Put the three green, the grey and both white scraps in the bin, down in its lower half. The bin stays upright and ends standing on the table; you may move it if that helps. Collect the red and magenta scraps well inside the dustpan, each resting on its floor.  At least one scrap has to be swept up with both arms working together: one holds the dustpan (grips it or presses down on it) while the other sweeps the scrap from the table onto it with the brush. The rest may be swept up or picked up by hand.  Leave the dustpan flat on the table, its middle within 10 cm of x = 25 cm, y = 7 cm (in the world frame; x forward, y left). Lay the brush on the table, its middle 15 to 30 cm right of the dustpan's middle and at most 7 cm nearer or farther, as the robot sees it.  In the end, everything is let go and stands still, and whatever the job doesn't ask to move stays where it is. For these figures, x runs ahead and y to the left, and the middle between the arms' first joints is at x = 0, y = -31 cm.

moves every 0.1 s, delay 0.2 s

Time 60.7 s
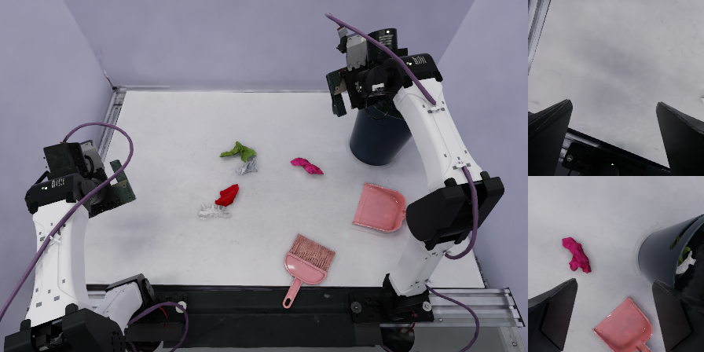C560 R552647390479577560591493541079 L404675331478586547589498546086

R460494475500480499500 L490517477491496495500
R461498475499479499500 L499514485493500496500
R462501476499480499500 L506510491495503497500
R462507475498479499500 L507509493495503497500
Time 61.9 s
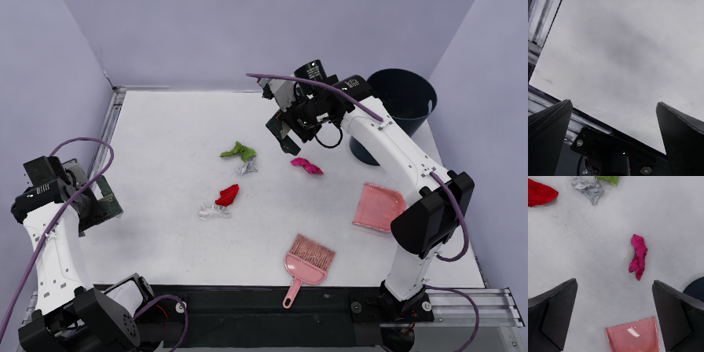C560 R517658371458583536556493582079 L399680323478591536585500553086

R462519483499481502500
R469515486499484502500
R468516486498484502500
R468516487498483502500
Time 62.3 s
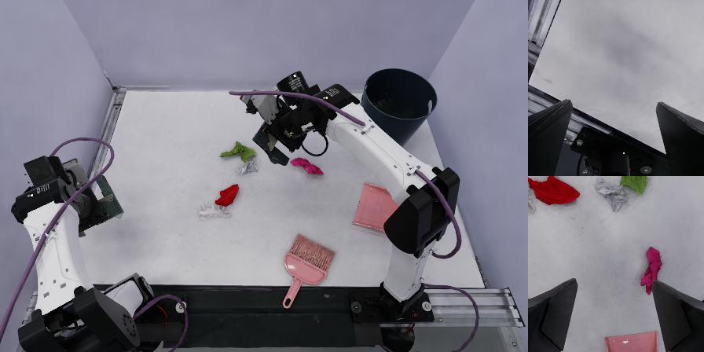C560 R508664367454584529544494589079 L399680323478591536585500553086

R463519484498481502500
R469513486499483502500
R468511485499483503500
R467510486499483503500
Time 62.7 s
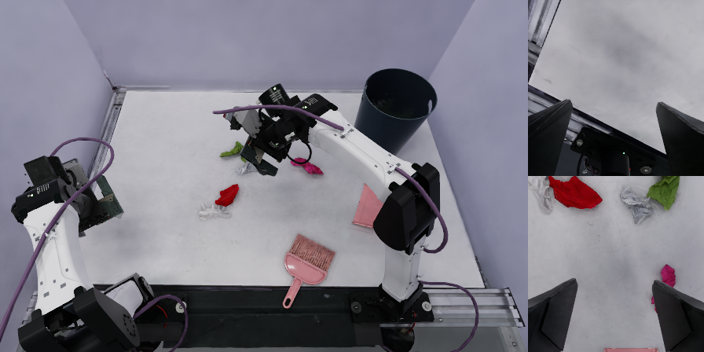C560 R499672363453586520532496595079 L399680323478591536585500553086

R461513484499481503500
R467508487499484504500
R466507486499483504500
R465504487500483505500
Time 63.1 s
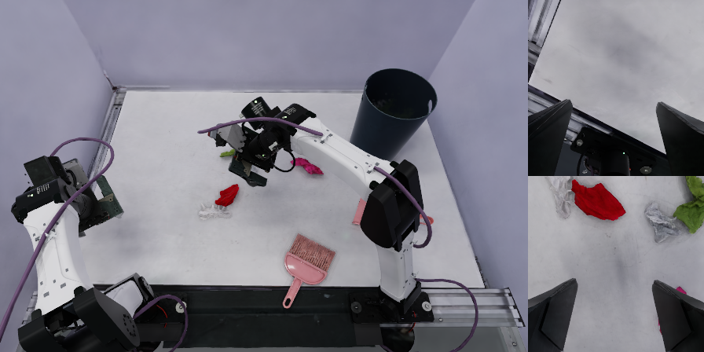C560 R491680358453588511519498598079 L399680323478591536585500553086

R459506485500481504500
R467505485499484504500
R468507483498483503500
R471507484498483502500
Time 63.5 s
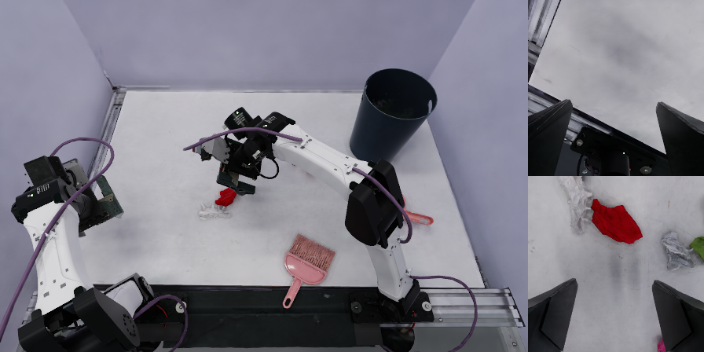C560 R481685354452588504505498600079 L399680323478591536585500553086

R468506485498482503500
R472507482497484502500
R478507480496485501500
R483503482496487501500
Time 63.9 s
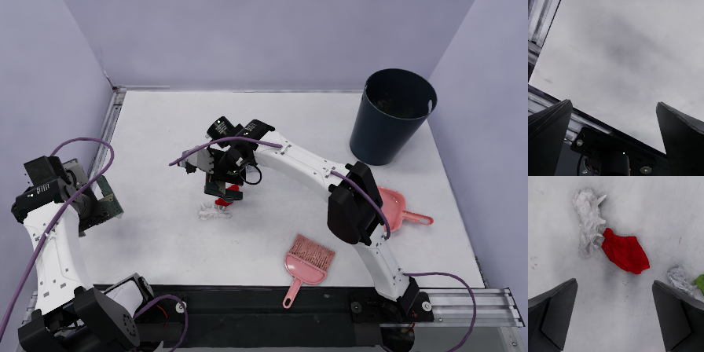C560 R472690352452588498492498600079 L399680323478591536585500553086

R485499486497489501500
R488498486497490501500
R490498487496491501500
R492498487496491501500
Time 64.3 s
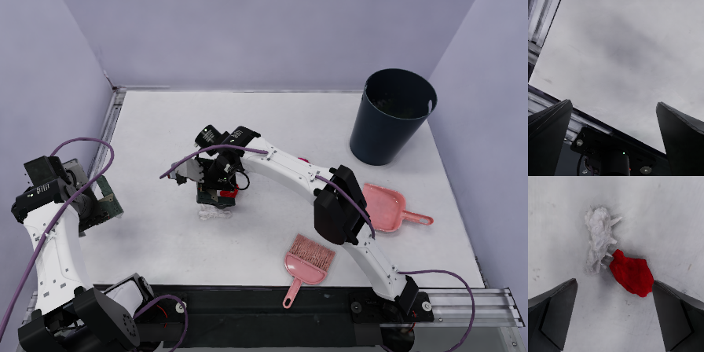C560 R467693349453588494484498599079 L399680323478591536585500553086

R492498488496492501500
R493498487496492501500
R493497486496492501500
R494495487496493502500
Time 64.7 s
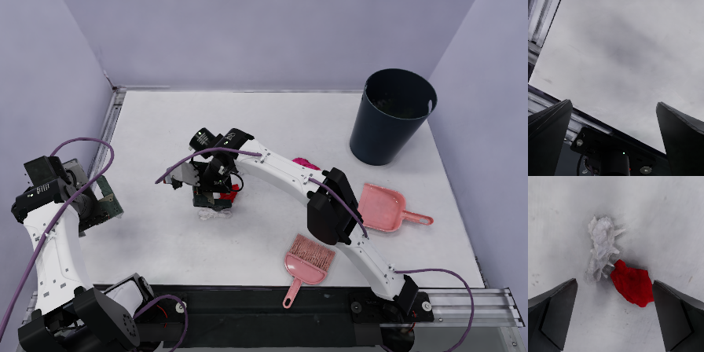C560 R465695348455589492480499598079 L399680323478591536585500553086

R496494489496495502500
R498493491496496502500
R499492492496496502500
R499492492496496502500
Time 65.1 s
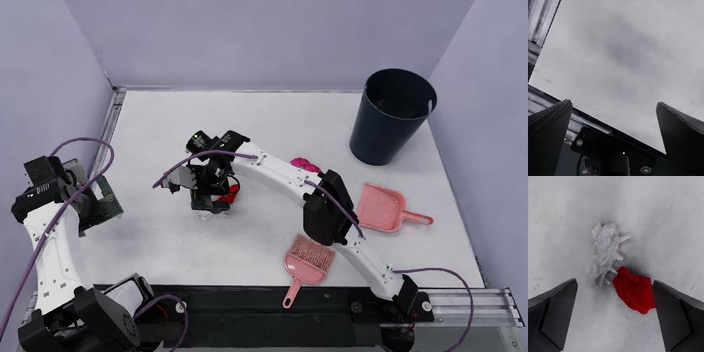C560 R464696347455589490477499597079 L399680323478591536585500553086

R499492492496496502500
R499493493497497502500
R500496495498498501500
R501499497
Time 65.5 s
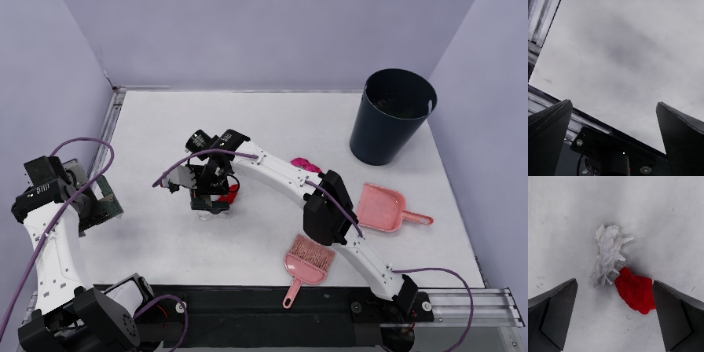C560 R463694346454588487475501597079 L399680323478591536585500553086

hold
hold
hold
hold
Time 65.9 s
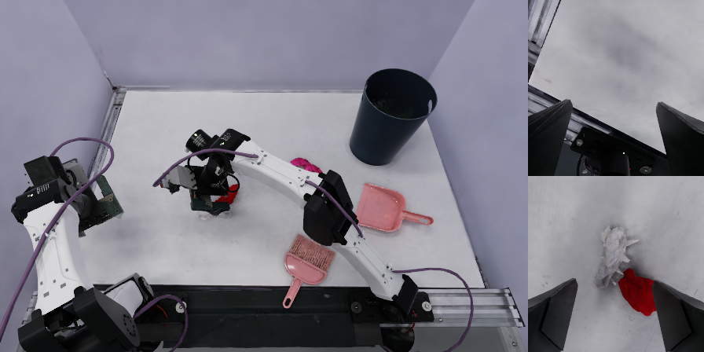C560 R464694345454588486474502597079 L399680323478591536585500553086

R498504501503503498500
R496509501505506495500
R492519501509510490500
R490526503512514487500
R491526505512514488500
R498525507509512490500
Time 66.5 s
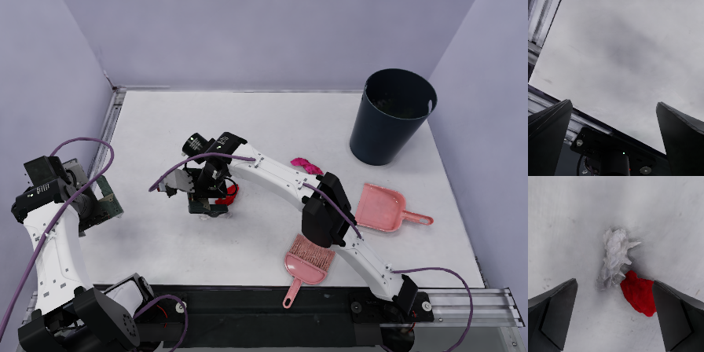C560 R461697343458590491477499597079 L399680323478591536585500553086

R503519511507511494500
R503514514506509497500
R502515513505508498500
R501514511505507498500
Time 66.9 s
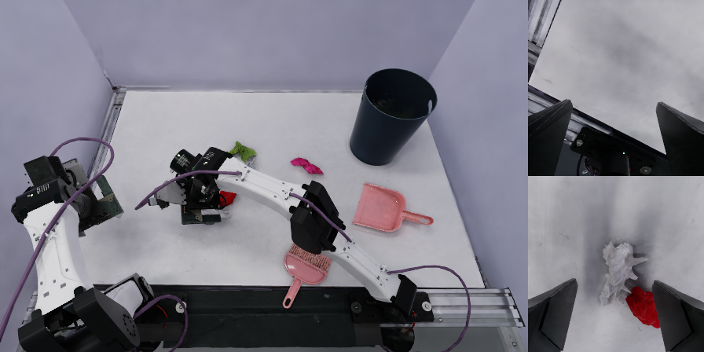C560 R460703342465594498482496598079 L399680323478591536585500553086

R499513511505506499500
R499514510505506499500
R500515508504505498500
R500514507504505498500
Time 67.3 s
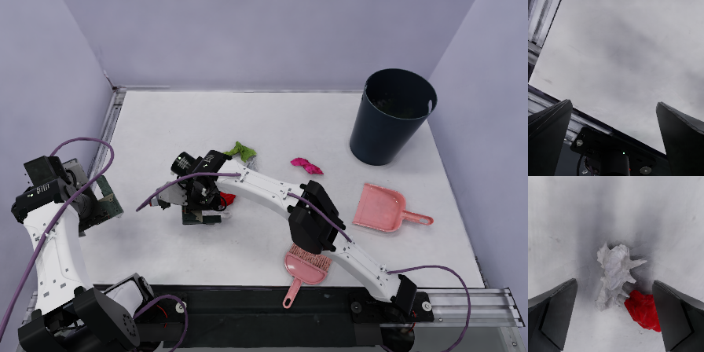C560 R460706343466594500484494599079 L399680323478591536585500553086

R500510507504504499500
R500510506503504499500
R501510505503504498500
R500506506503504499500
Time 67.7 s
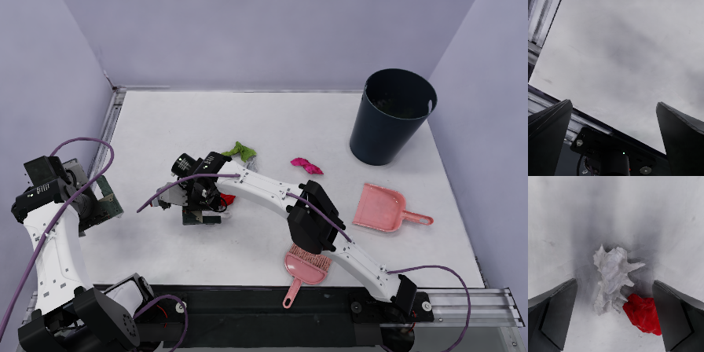C560 R460708344466594500485494599079 L399680323478591536585500553086

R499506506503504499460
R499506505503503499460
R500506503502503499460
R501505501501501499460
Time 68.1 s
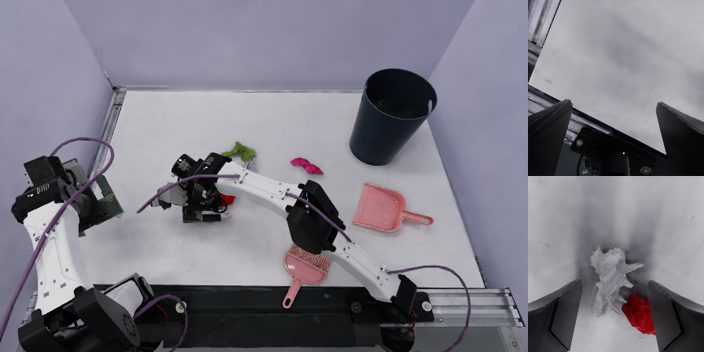C560 R460708345466594503487492599041 L399680323478591536585500553086

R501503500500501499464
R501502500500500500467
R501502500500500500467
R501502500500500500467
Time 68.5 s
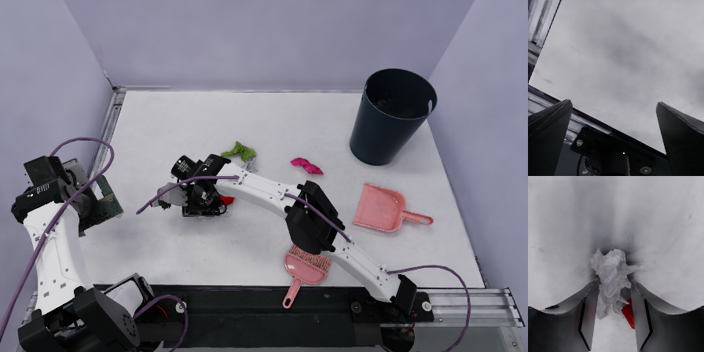C560 R460709345467594505488491599034 L399680323478591536585500553086

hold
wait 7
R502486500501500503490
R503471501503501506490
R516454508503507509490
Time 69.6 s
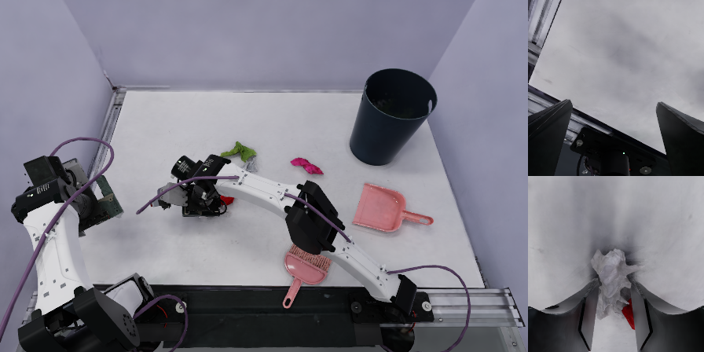C560 R460709345467594505489491599034 L399680323478591536585500553086

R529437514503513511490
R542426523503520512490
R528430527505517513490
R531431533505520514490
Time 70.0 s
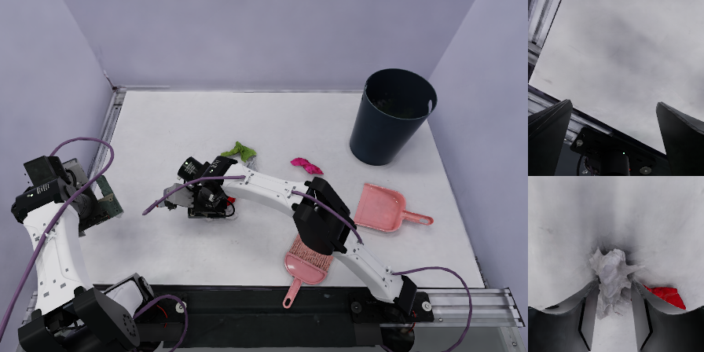C560 R468704344467594506496492600034 L399680323478591536585500553086

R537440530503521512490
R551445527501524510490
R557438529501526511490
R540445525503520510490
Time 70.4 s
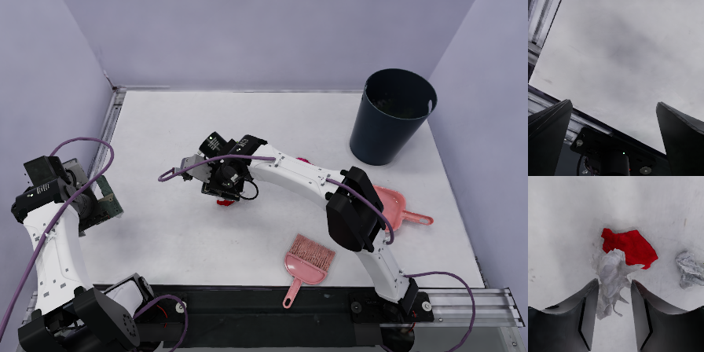C560 R480691352462591516518491598034 L399680323478591536585500553086

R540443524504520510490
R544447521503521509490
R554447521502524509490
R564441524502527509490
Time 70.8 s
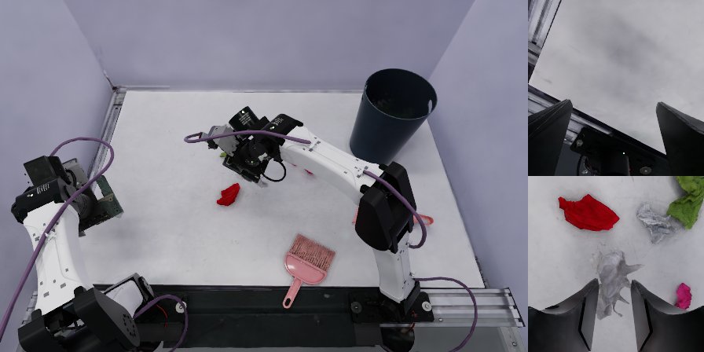C560 R492679361459587526539491592034 L399680323478591536585500553086

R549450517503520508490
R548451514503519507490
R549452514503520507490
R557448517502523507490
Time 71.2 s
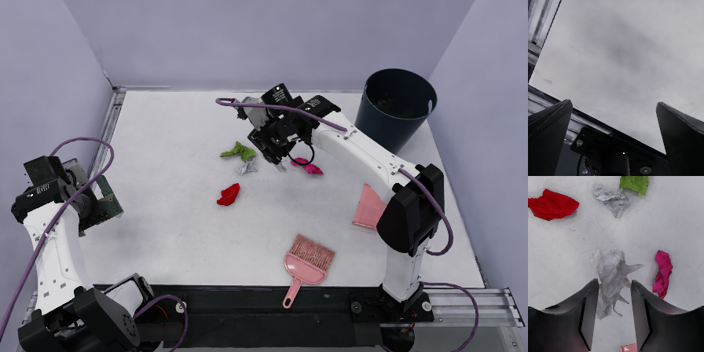C560 R508667370461584538561492579034 L399680323478591536585500553086

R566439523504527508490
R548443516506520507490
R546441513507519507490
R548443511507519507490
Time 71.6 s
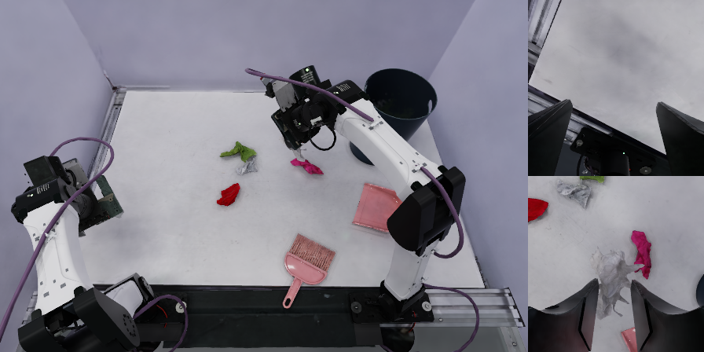C560 R525659378468583546578496562034 L399680323478591536585500553086

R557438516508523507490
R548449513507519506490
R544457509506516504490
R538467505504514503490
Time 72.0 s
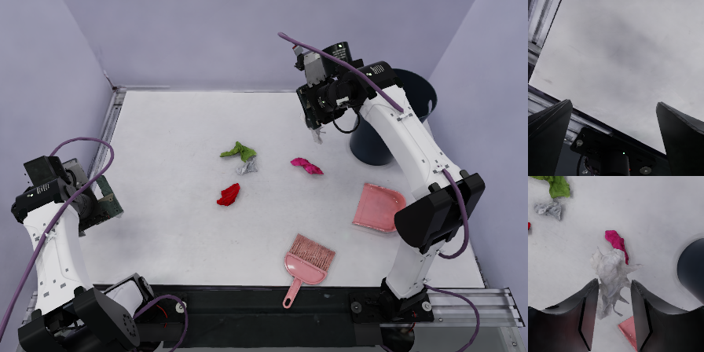C560 R538646384474578557589497545034 L399680323478591536585500553086

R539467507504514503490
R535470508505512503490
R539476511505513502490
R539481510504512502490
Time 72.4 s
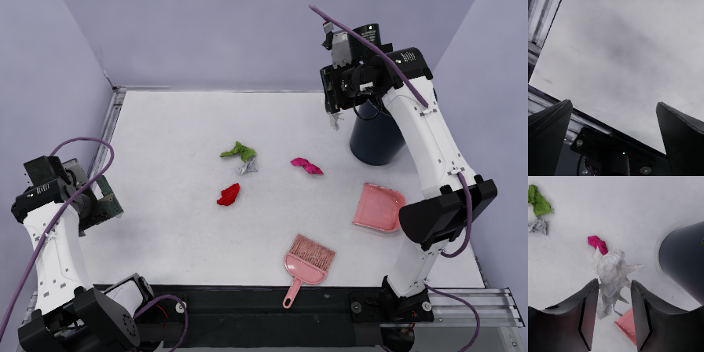C560 R548638387479575563594499533034 L399680323478591536585500553086

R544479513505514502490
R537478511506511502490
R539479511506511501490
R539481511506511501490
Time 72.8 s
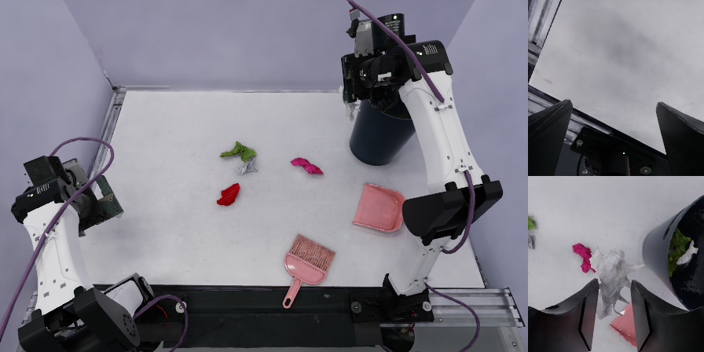C560 R559636391486574566598500521034 L399680323478591536585500553086

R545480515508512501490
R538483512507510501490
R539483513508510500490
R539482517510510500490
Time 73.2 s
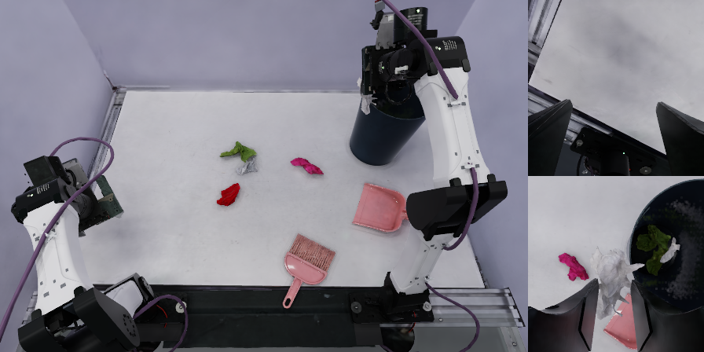C560 R570635394493573568600500510034 L399680323478591536585500553086

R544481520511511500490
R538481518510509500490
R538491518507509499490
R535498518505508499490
